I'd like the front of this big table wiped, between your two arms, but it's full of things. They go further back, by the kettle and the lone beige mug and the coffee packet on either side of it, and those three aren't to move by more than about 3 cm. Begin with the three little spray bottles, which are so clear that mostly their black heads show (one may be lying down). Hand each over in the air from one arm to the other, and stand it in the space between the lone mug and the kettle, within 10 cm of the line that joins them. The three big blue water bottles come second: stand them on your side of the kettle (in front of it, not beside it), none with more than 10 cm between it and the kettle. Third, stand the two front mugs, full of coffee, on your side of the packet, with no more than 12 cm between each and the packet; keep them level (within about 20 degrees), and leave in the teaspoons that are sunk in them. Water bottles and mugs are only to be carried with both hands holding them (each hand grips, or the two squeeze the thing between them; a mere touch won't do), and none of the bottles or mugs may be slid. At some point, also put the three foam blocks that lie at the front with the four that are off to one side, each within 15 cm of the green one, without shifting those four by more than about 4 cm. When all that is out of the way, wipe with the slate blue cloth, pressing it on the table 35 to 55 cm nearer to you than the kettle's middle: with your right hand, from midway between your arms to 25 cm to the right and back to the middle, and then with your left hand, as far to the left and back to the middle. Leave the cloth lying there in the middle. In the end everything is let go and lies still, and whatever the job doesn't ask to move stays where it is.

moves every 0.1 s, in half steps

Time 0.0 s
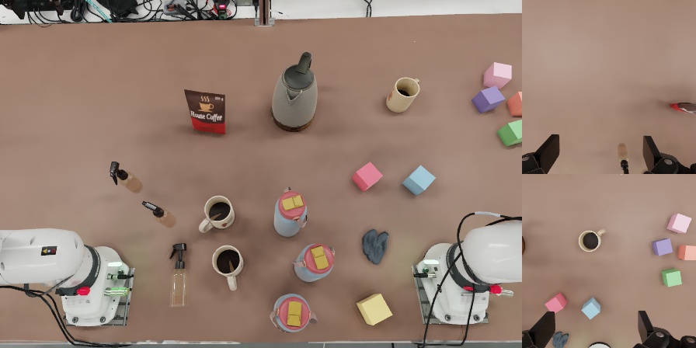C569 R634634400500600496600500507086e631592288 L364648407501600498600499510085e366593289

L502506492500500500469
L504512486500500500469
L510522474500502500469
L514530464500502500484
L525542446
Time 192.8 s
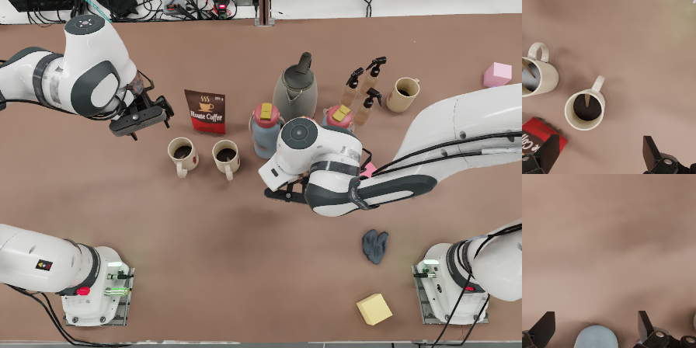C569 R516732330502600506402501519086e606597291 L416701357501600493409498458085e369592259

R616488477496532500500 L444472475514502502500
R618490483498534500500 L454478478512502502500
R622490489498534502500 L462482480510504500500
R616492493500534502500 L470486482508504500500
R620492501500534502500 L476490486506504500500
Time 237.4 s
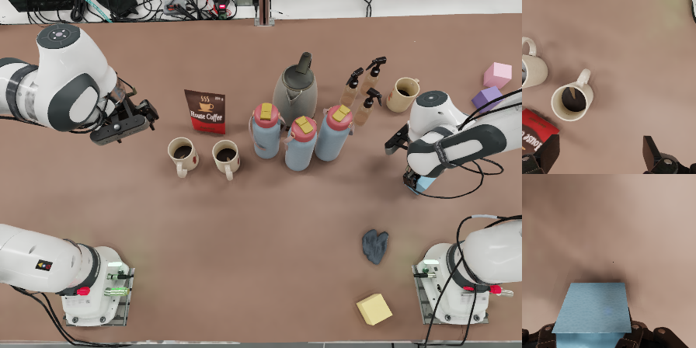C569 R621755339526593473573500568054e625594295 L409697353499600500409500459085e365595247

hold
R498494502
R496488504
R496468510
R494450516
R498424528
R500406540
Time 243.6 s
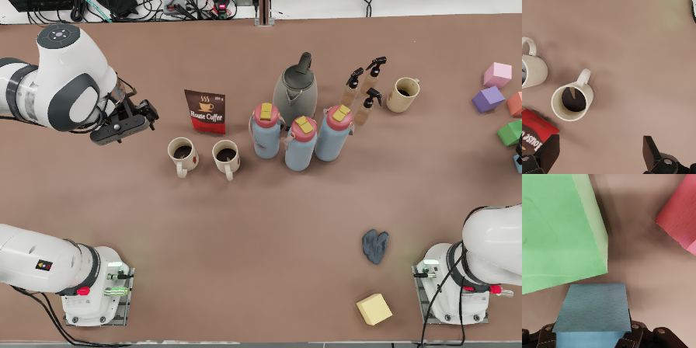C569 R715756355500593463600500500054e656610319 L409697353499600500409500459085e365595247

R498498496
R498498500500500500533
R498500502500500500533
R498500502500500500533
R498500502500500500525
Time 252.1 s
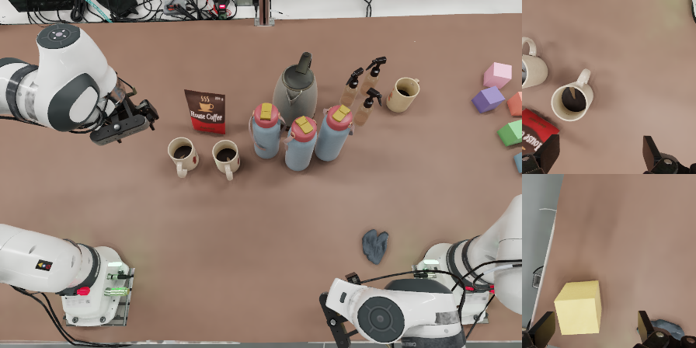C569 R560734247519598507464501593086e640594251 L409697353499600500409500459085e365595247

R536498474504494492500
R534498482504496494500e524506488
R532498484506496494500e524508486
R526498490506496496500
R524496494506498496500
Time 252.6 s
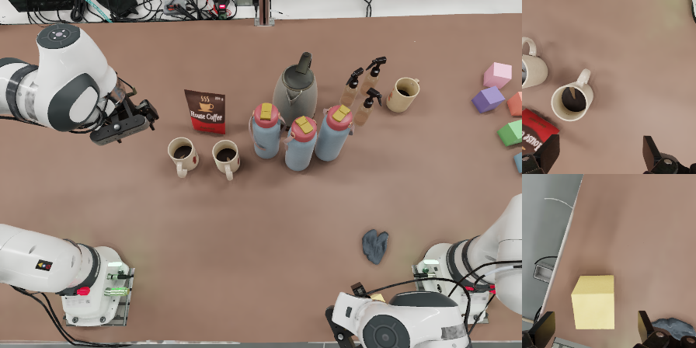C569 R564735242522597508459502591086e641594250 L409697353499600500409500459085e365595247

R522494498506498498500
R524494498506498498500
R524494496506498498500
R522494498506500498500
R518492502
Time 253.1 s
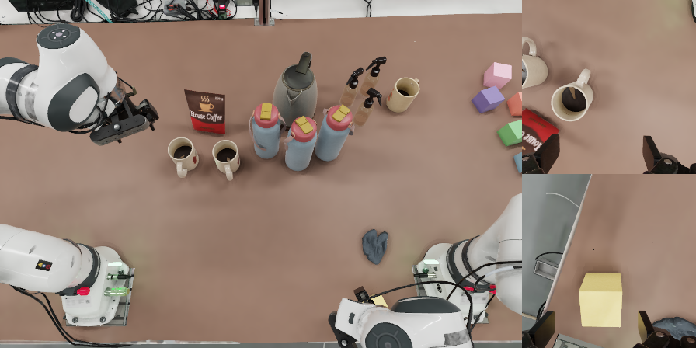C569 R566736240523597509457502590086e641594250 L409697353499600500409500459085e365595247

R514492506
R512492508
R512492508
R512492508
R510492508
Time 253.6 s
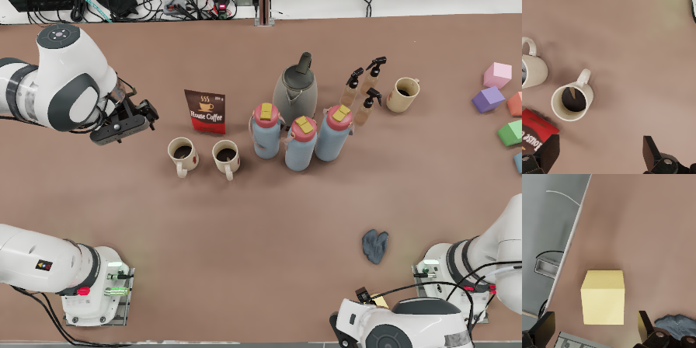C569 R568736240525596509458502591086e642594250 L409697353499600500409500459085e365595247

R506492508
R502492510
R500494510
R500496510
R502500508
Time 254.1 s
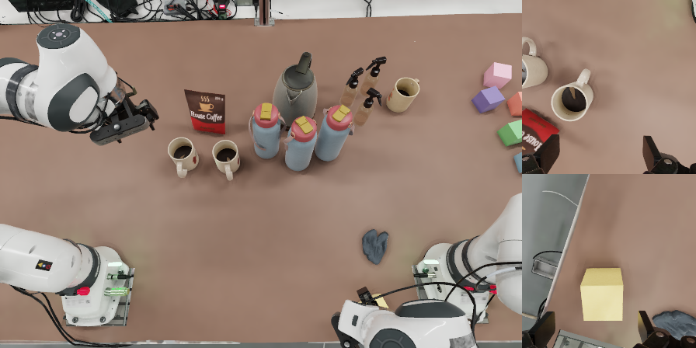C569 R568734241523597511458500591086e644595249 L409697353499600500409500459085e365595247

R504504506
R504506504
R502504502
hold
hold
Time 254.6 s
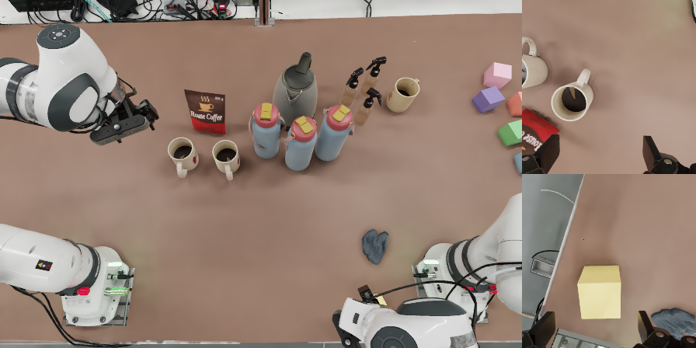C569 R568734242523597512459499591086e645595249 L409697353499600500409500459085e365595247

R498502498
R498502498
R498502498
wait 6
R502508500
R502514500
R506530502
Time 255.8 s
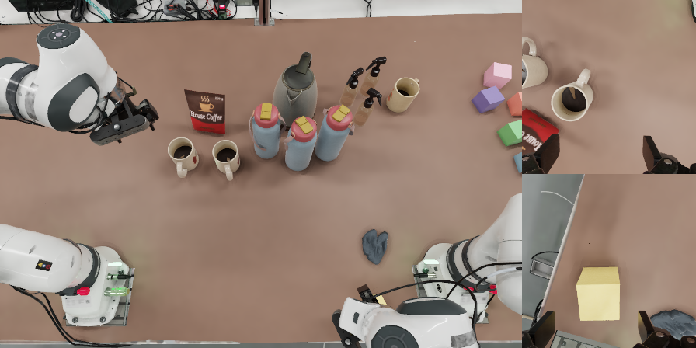C569 R568735242522597512458499591086e644595249 L409697353499600500409500459085e365595247

R510544502
R516566502
R520576500
R516566498498500494500
R514560496498502492500
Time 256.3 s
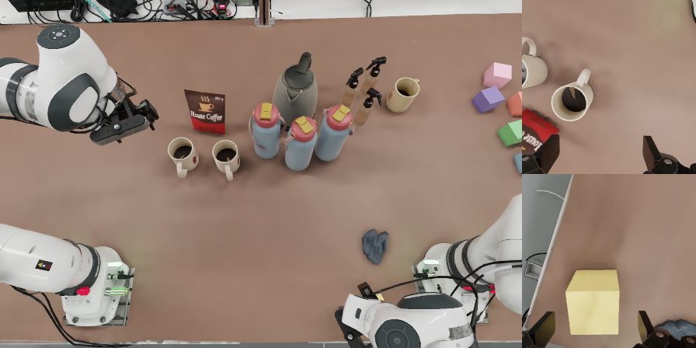C569 R570744244521597511457499590086e638594250 L409697353499600500409500459085e365595247

R510552494498502494500
R506546494
R506542494
R506536492
R506532492
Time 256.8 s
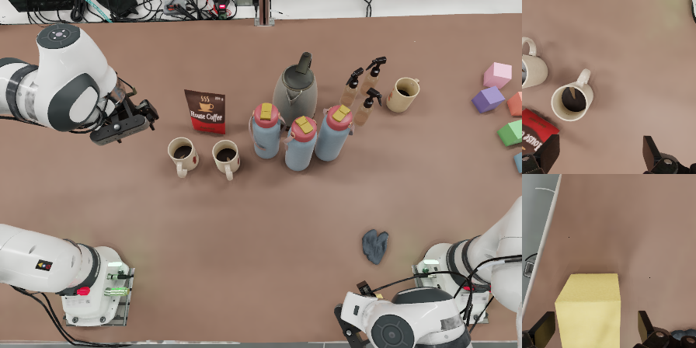C569 R572751245522597511458499591086e628593253 L409697353499600500409500459085e365595247

R506528490
R504522490
R502522490
R502524490
R502520488
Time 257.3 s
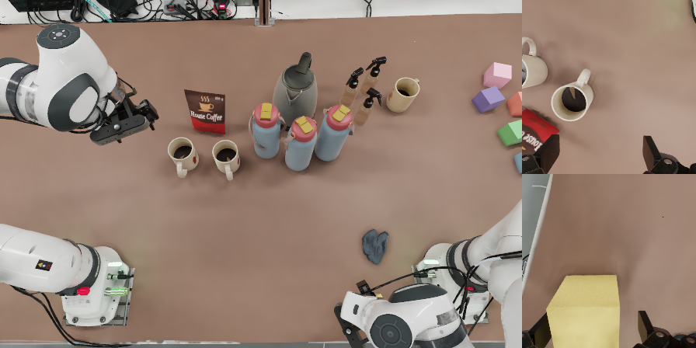C569 R573754246522597512457498591086e622593256 L409697353499600500409500459085e365595247

R502516484
R500510484
R498508486
R496506486
R496506486
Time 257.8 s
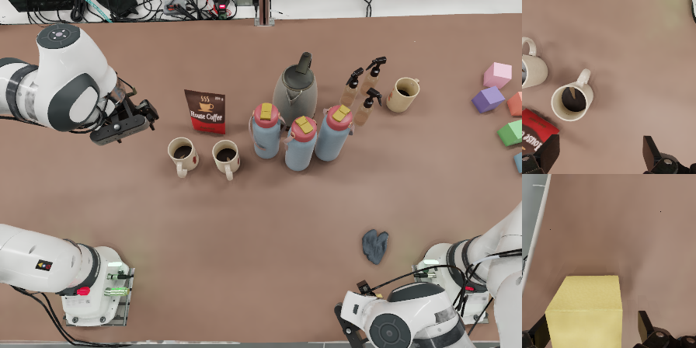C569 R573755246522597512458499591086e619593258 L409697353499600500409500459085e365595247

R498506486498500498460
R496504488498500498460
R494500490498500498460
R494498492498500498460
R496498496500498500460
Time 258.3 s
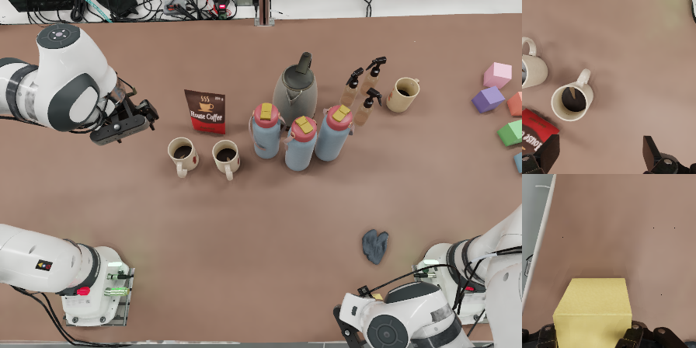C569 R573756244523597510458501591054e616593260 L409697353499600500409500459085e365595247

R500498500500498500460
R502498502502498500460
R502498502
R502498502
R502498504
R502498504
R502498504
R502498504
R502498504
R500498504
R500498504
R498498504
R498498504
R498498504
R498498504
R496498506
R496498506
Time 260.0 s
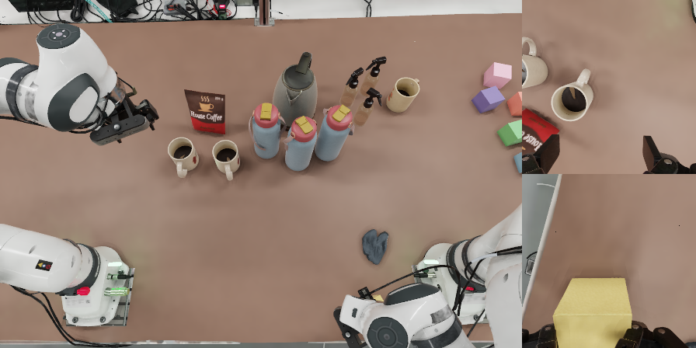C569 R573756243524597511457501590054e616593260 L409697353499600500409500459085e365595247

R496498506
R496498506
R498498504
hold
hold
hold
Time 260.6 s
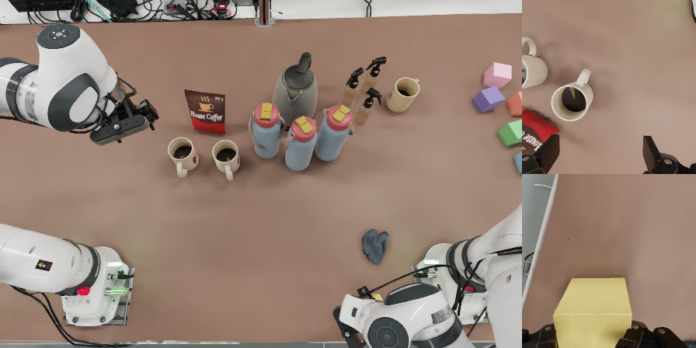C569 R572756244523597511457500590054e617593259 L409697353499600500409500459085e365595247

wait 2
R500496498
R498488498
R492470494
R486452492
R472424496
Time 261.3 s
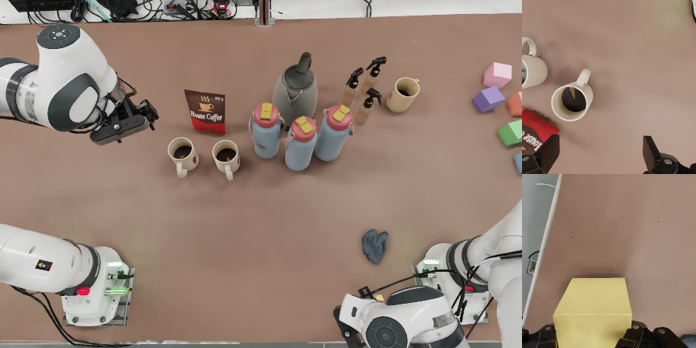C569 R573752243525596510459501591054e623593256 L409697353499600500409500459085e365595247

R462406500500498504490
R454412525500504504490
R451426547500508504490
R459450558498512502490
R467468568494514498490
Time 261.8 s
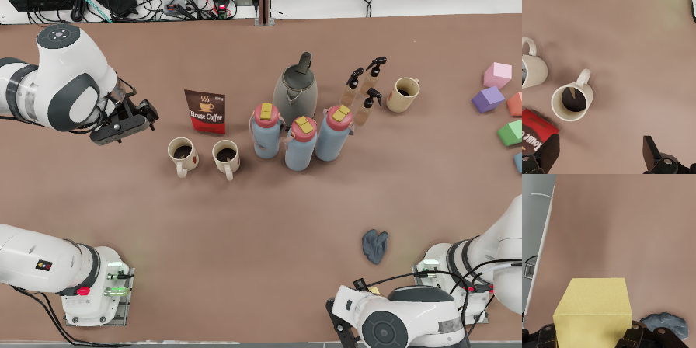C569 R565738249522597512462497592054e639594250 L409697353499600500409500459085e365595247

R469478578494516496490
R471482578494516496490
R475482586496516496490
R479482594498514496490
R483482592500512496490
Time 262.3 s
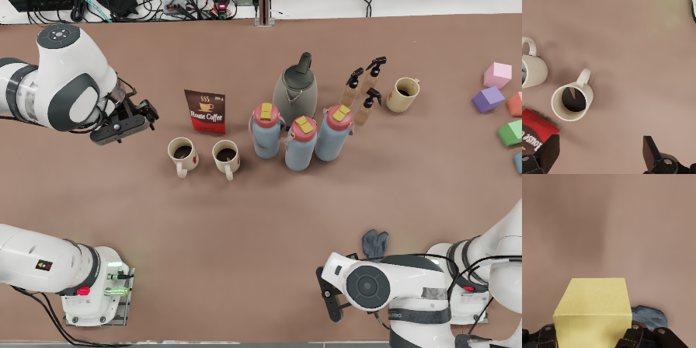C569 R560734262523597506473500596054e637594251 L409697353499600500409500459085e365595247

R489484598500514496490
R495484602500514496490
R501486600500514496490
R509490602500514496490
R515492604502514496490
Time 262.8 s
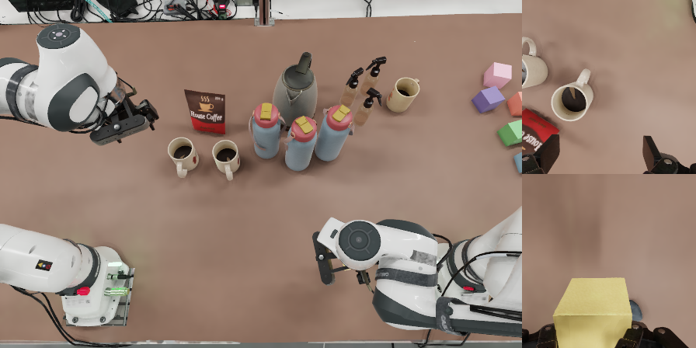C569 R558731278523597504484500599054e635593252 L409697353499600500409500459085e365595247

R517492598502512496490
R525496600500512494490
R531496602500514494490
R533498596500512496490
R539502596500514496490
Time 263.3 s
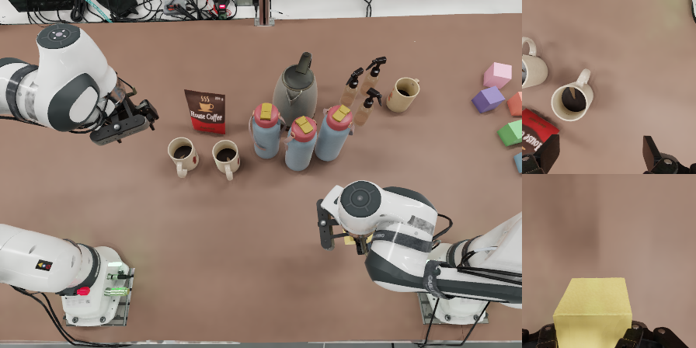C569 R561730295524597501495500600054e632593253 L409697353499600500409500459085e365595247

R545504596500514496490
R547506593500512496490
R555508593498512496490
R561512593498512496490
R561514585498512496490
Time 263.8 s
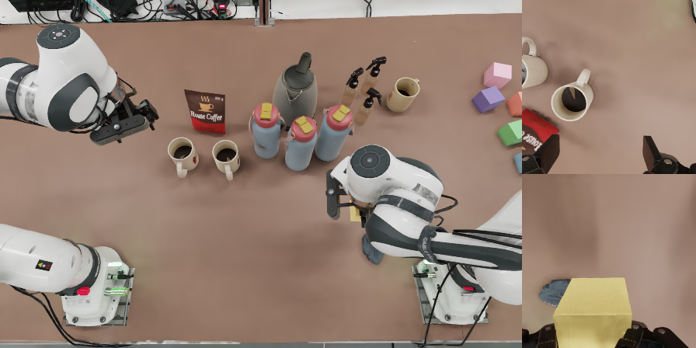C569 R567728310524597499505500600054e631592254 L409697353499600500409500459085e365595247

R567516583498512496490
R569518583498514496490
R567518577500512496490
R573520577498512496490
R575522577498512496490
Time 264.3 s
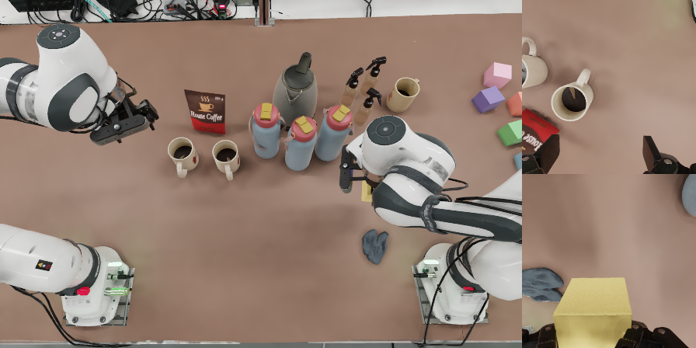C569 R577727324524597497515499599054e629592256 L409697353499600500409500459085e365595247

R573522571498512498490
R577524569498512498490
R583526567498512498490
R579528561496512498490
R585528559496512498490
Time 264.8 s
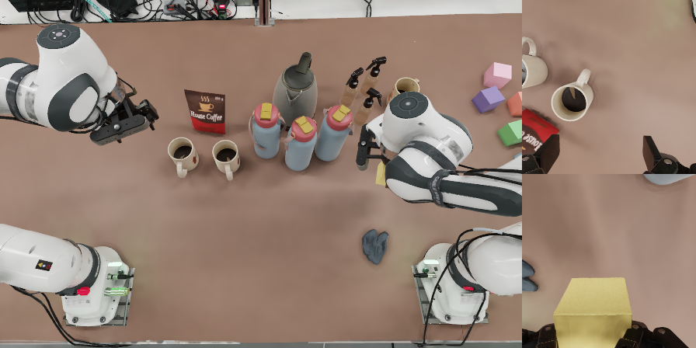C569 R590726335524597495525499597054e629592258 L409697353499600500409500459085e365595247

R587530559496512498490
R585530555496512498490
R589532551496512498490
R591532551494512498490
R587534547494510498490
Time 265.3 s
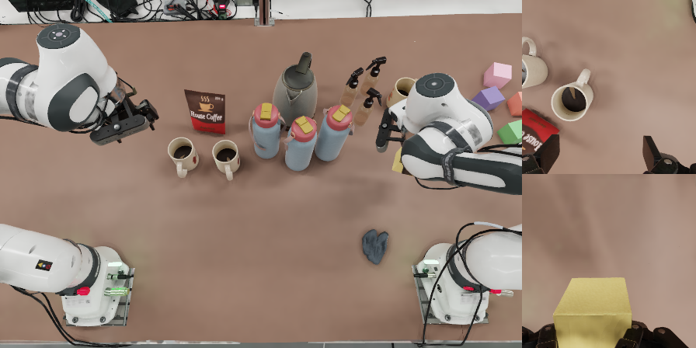C569 R604726344523597493535498594054e628592260 L409697353499600500409500459085e365595247

R591534547494510498490
R593534547494510498490
R590532545494510498490
R591530547494510498490
R595530547494512498490
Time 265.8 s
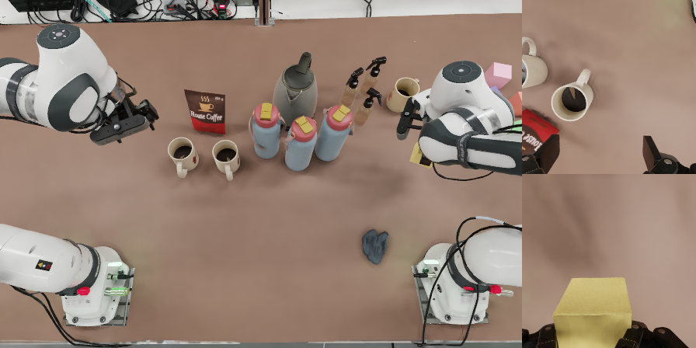C569 R618727351522597491543498590054e628591263 L409697353499600500409500459085e365595247

R592530545494510498490
R596534545494510498490
R598534545494510498490
R594536543494510498490
R598536541494510498490
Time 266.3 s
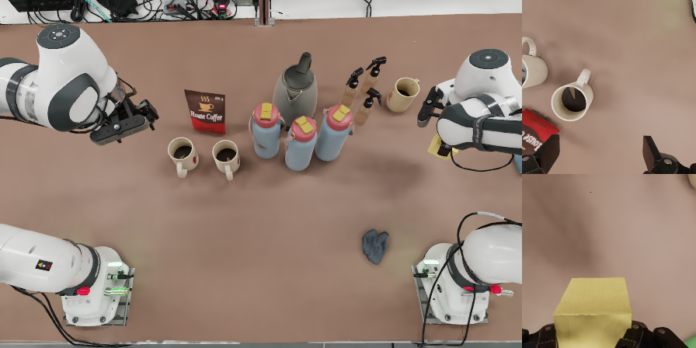C569 R633727358521597490551498586054e629591269 L409697353499600500409500459085e365595247

R602538541492510498490
R598538537492508498490
R604538537492508500490
R606540537494508500490
R602540533494508498490
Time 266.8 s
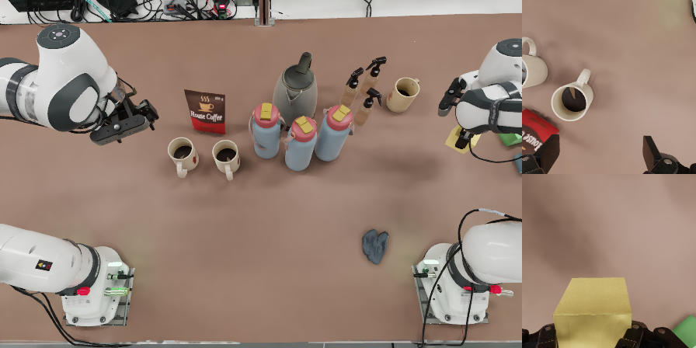C569 R649727363520597488558499582054e631591276 L409697353499600500409500459085e365595247

R606542531494508498490
R608544531494508498490
R604544529494506498490
R610544527492506498490
R612546527492508498490
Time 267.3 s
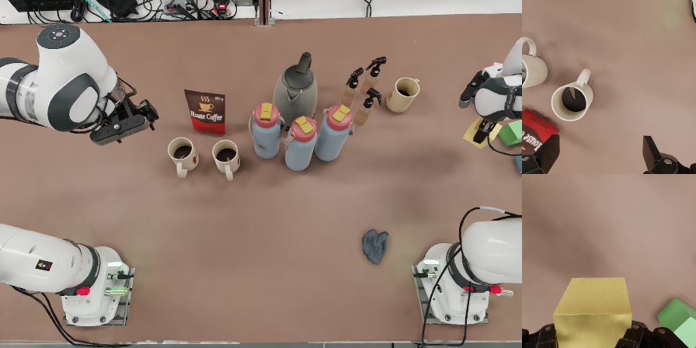C569 R664728368519597487563499577054e634591283 L409697353499600500409500459085e365595247

R604544523492506498490
R604556523494506498490
R604568521494506498490
R588586515494504498490
R572600509492502498490
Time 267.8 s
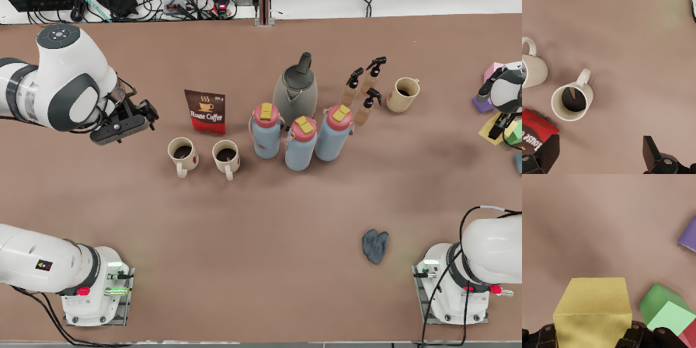C569 R678732372518597486568498573054e637593292 L409697353499600500409500459085e365595247

R552610505492500498490
R538610500492498498490
R532592498492496498490
R528582496492498498490
R528574494494498498490
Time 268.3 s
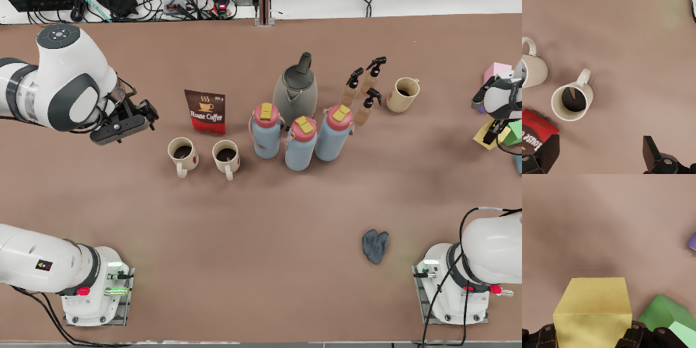C569 R681743373517597484568500574054e640597303 L409697353499600500409500459085e365595247

R526566494
R526566492
R526564490
R526562490496500496490
R526562488494500496490
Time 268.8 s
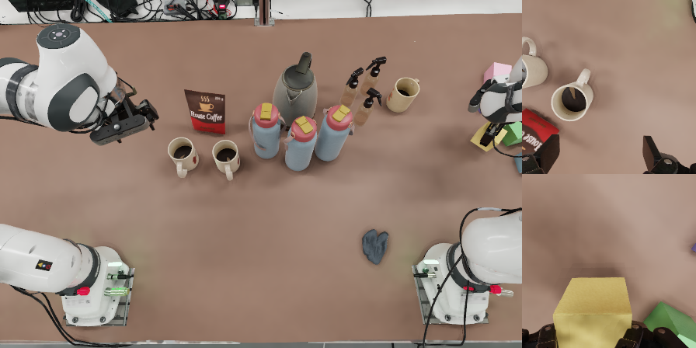C569 R681748374518597485567499574054e640599306 L409697353499600500409500459085e365595247

R524562488494502498490
R522562488
R522558490
R522552490
R522548488
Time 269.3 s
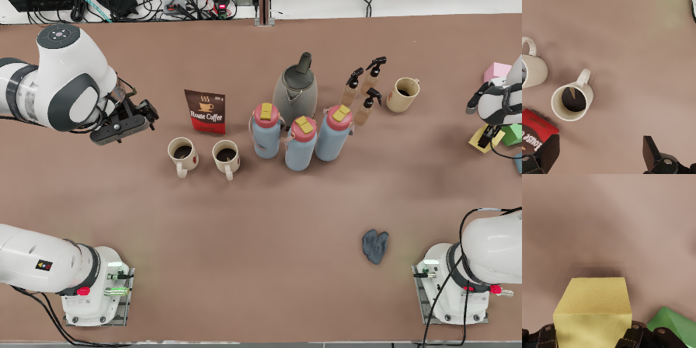C569 R681751374518597484568500574054e641600309 L409697353499600500409500459085e365595247

R522544488
R520542488
R520542488
R518540488
R514534490
